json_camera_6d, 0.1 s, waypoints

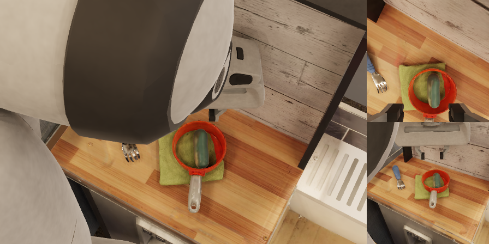R 17 -12 861, 0 57 82, 100 0 1, 45. Camera 875, 0 -44 -90
{"arm": {"position": [0.017, -0.012, 0.861], "rotation": [-0.008, -0.824, 0.567, 1.000, -0.005, 0.007], "gripper": 0.045}}

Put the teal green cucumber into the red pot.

{"arm": {"position": [-0.016, -0.023, 0.812], "rotation": [-0.015, -0.828, 0.560, 0.999, 0.013, 0.047], "gripper": 0.078}}
